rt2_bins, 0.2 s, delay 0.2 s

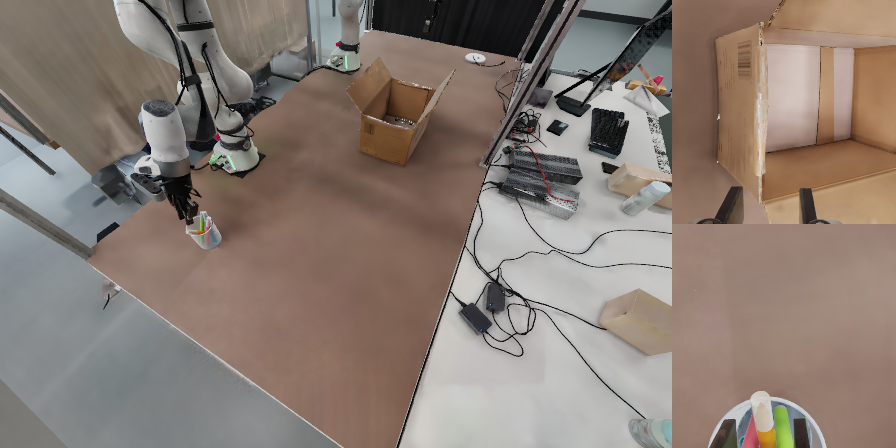R 164 -943 158, -3 -32 -95, -99 11 0, 36. L 525 222 385, 1 -53 -85, 2 -85 53, 34. Camera 846 -1152 849, -29 50 -82, 87 49 -1

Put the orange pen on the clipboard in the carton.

0 128 126 122 128 128 128 152 128 128 128 128 128 128 155
